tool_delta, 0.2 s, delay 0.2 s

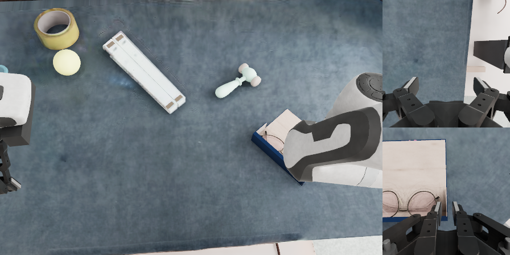R 293 803 335, 0 100 0, 67 0 -74, 18. L -286 558 247, 2 100 1, 11 1 -99, 85. Camera 865, 0 88 48, 100 0 0

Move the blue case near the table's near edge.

R500499515500500500499
